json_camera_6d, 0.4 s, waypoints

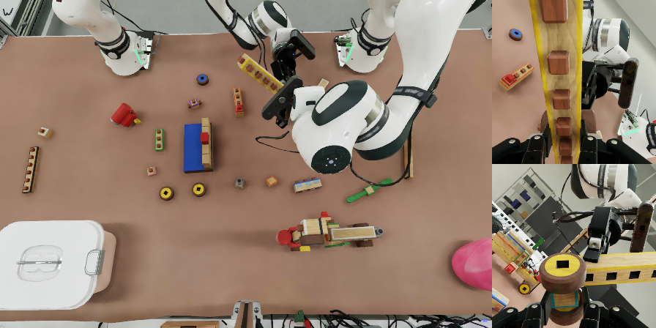R 136 -228 817, 2 89 -45, -70 -31 -64, 38. L 131 -195 756, -6 -54 84, 66 -65 -37, 32. Camera 933, -2 -35 -94
{"right": {"position": [0.136, -0.228, 0.817], "rotation": [0.713, -0.329, -0.619, -0.701, -0.306, -0.644], "gripper": 0.038}, "left": {"position": [0.131, -0.195, 0.756], "rotation": [-0.749, -0.528, -0.400, 0.660, -0.653, -0.372], "gripper": 0.032}}

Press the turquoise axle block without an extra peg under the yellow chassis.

{"right": {"position": [0.138, -0.227, 0.819], "rotation": [0.713, -0.325, -0.622, -0.701, -0.300, -0.647], "gripper": 0.064}, "left": {"position": [0.133, -0.191, 0.754], "rotation": [-0.753, -0.531, -0.389, 0.655, -0.659, -0.369], "gripper": 0.000}}
